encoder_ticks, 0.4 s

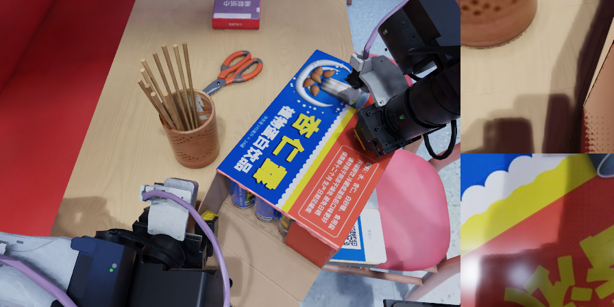R joints 30 77 61 -54 0 1, 256 -167 152, 30 16 -94, 48 -88 0, 0. L joints -90 73 28 -31 -54 -75, 134 110 84, 81 -15 -57, -15 -99 4, 53. Camera -39 6 581, 50 8 -86, 8 -100 -5
2384,2927,2745,1429,2051,2055,0,1026,2876,2366,1701,1436,1197,53

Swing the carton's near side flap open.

2384,2927,2745,1429,2051,2055,0,1047,2688,2243,1799,1544,1417,53
